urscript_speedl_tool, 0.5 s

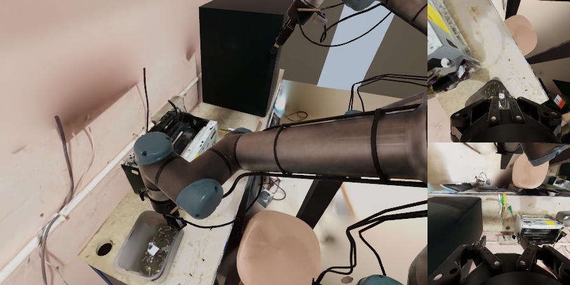R 222 285 842, -43 89 16, -35 0 -94, 87. L -119 602 318, 0 100 0, 63 0 -78, 17. Camera 711, 0 67 75, 100 0 0

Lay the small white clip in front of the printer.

speedl(in_tool([0.000, 0.000, 0.000, 0.00, 0.00, 0.00]), a=5) # right
rq_move(1) # right
speedl(in_tool([0.195, -0.058, 0.082, 0.00, 0.00, 0.00]), a=5) # left
rq_move(255) # left
